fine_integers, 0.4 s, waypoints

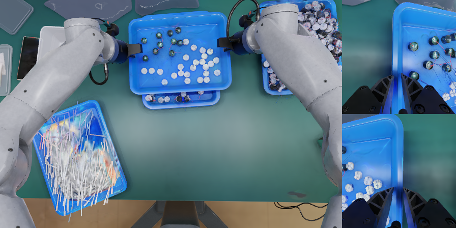R 580 -152 73, 16 27 -95, 6 -96 -26, 15. L 556 155 71, 19 -24 -95, 6 -96 26, 11. Camera 301 0 851, 9 4 -100, 0 -100 -4
57955,-15225,7288,-28584,-476,-2482,1461,55612,15480,7099,28712,1175,2611,1142

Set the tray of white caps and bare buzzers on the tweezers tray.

58287,-14986,6840,-28590,-557,-2505,0,55844,15613,6512,28727,1166,2595,0
